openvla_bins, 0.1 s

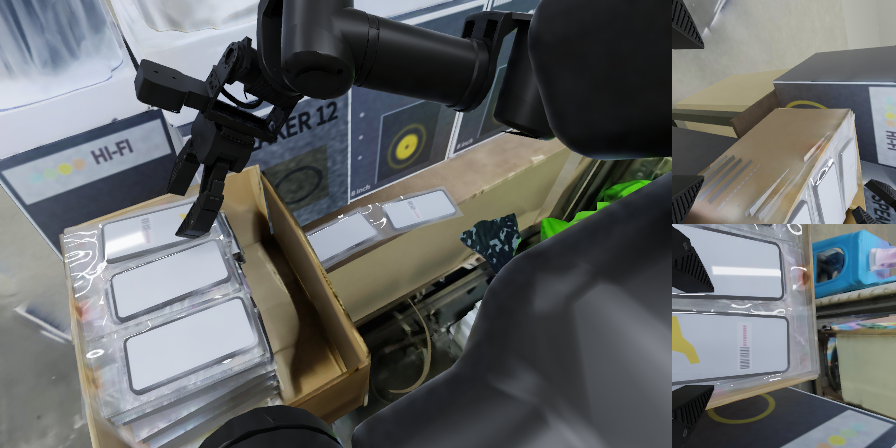R -231 -13 635, -56 68 47, -37 -71 60, 86. L -405 295 448, 3 -29 96, 100 -4 -4, 108. Camera 778, -2 -62 -78

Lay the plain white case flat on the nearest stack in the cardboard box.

144 119 121 128 127 127 202 128 128 128 128 128 128 255
